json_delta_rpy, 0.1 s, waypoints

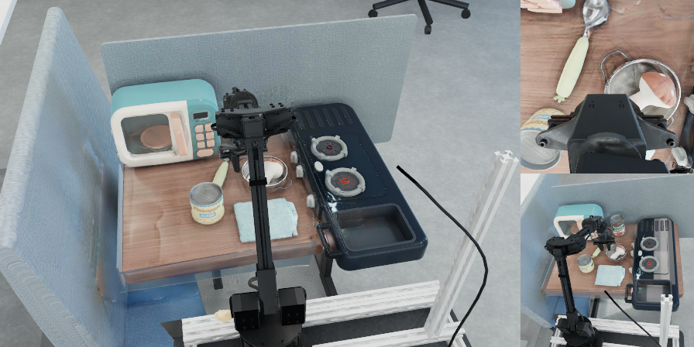R 389 -23 60, -1 0 -100, 6 -100 0, 21. Camera -401 85 763, 73 -13 -67, -18 -98 0

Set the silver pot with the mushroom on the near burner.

{"arm": {"position": {"x": -0.4, "y": 2.1, "z": -15.8}, "rotation": {"roll": -0.1, "pitch": -0.1, "yaw": 0.1}, "grip": 0.39}}
